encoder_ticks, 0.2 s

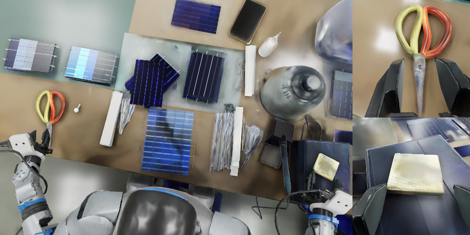R joints 37 -40 -40 1 52 13 30, 159 -438 113, 89 -21 -40, -24 -97 -1, 73. L joints 44 45 44 3 -52 17 -23, 132 443 59, 79 28 -55, 34 -94 1, 34. Camera 141 1 864, 15 3 -99, 19 -98 0
2464,1595,1588,2062,2635,2198,2389,73,2550,2562,2543,2079,1455,2247,1788,34

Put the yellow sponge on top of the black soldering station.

2551,1572,1502,1992,2708,2250,2389,73,2550,2562,2543,2079,1455,2247,1788,35
